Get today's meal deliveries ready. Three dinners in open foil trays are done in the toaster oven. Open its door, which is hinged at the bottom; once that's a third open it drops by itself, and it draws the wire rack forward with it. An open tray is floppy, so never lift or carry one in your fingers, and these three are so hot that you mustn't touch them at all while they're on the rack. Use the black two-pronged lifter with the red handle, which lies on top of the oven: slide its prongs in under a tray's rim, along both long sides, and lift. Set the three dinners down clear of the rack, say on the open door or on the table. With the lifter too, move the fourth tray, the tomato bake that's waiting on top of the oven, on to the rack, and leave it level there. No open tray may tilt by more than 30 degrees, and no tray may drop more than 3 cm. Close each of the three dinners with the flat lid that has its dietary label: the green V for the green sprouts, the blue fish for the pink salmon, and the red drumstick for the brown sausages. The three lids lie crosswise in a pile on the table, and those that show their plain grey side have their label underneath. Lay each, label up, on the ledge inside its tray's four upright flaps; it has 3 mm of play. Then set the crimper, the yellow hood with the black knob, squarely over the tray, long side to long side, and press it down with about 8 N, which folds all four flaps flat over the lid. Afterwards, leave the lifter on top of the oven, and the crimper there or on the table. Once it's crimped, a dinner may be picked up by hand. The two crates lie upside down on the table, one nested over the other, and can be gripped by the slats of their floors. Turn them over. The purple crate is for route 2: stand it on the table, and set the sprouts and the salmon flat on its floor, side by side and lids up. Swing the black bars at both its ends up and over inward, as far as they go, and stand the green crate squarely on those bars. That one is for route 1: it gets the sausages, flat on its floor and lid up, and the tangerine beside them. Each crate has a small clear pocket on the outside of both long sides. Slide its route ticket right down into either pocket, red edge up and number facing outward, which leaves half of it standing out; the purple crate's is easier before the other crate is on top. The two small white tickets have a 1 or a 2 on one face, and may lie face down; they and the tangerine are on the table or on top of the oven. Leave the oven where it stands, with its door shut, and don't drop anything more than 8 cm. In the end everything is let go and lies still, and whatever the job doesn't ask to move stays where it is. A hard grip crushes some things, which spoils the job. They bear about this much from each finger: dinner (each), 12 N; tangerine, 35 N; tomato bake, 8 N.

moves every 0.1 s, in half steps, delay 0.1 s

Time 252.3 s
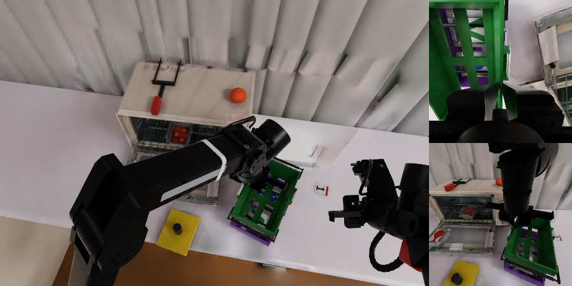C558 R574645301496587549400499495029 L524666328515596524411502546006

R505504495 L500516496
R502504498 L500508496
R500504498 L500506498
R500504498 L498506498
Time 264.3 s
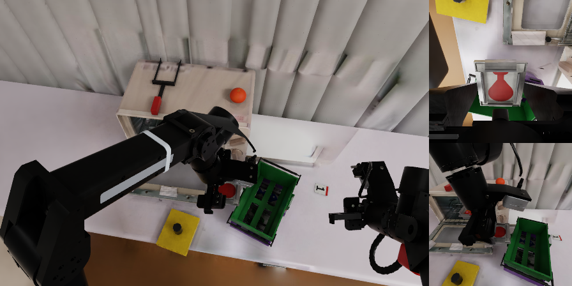C558 R575646301499587550400501495030 L508658317527596496515499599066

L569488472498532500500
L565490472496530500500
L557492475496526500500
L548496476496522500500
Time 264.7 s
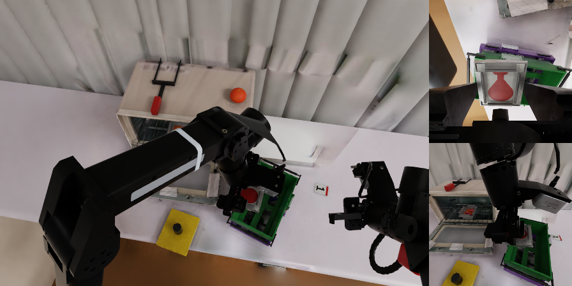C558 R575646301499587550400501495030 L521656314525596492533499594066

L540496477496520500500
L530496480496516498500
L518504484496510498500
L510512487496508498500
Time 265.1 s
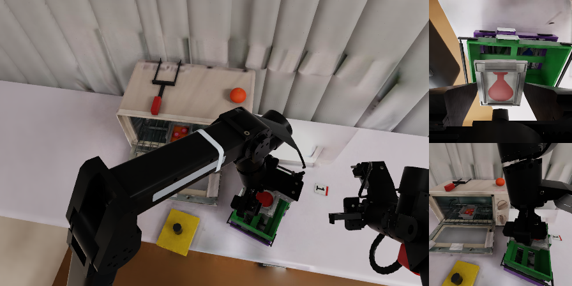C558 R575646301499587550400501495030 L528656312525596490542499591066

L511514489496506500500
L511514489496506500500
L511512491496506498500
L509512493498506498500
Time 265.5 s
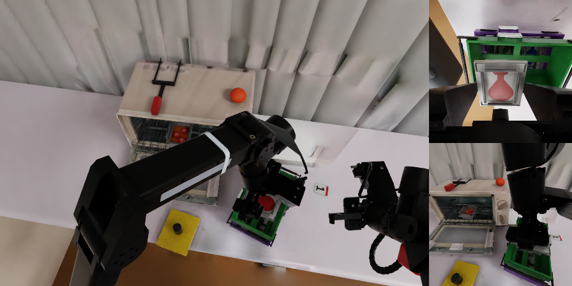C558 R575646301499587550400501495030 L529659311523597488545500589066

L511512493
L509506491
L505502491
L501500492
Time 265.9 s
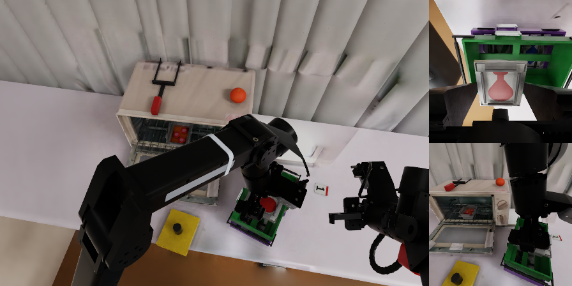C558 R575646301499587550400501495030 L531660311523597488546500589066

L501500492
L501500494
L501498494
L501498494
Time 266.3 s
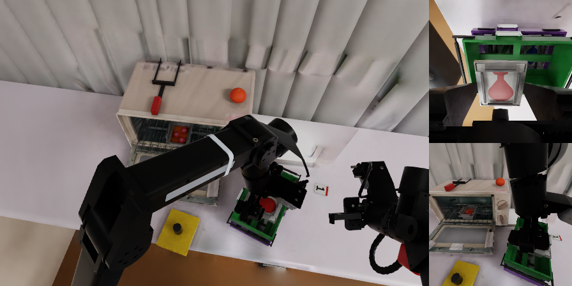C558 R575646301499587550400501495030 L531661311523597488546500589066

L502498496
hold
hold
hold
